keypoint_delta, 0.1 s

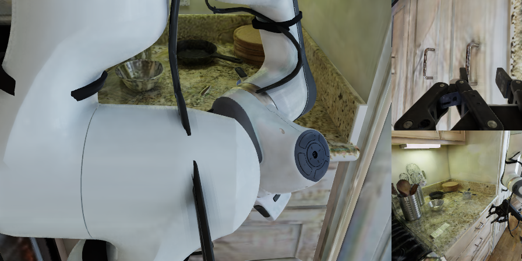R 11 560 601, -43 70 57, -6 -65 76, 42. Camera 522, 0 57 82, 100 0 0

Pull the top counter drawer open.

R502539507501495513503483513
